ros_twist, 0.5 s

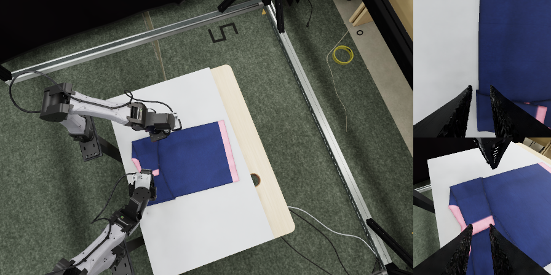R 207 -16 64, 34 69 -64, 89 -45 -1, 31. L 322 144 57, 24 -2 -97, -7 -100 0, 32. Camera 383 -209 1218, 8 23 -97, 94 -33 0

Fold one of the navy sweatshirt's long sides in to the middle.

right_twist: {linear: {x: 0.000, y: 0.003, z: -0.008}, angular: {x: 0.01, y: -0.01, z: 0.00}}
right_gripper: {position: 0.030}
left_twist: {linear: {x: 0.002, y: 0.002, z: -0.011}, angular: {x: 0.01, y: 0.00, z: 0.00}}
left_gripper: {position: 0.032}
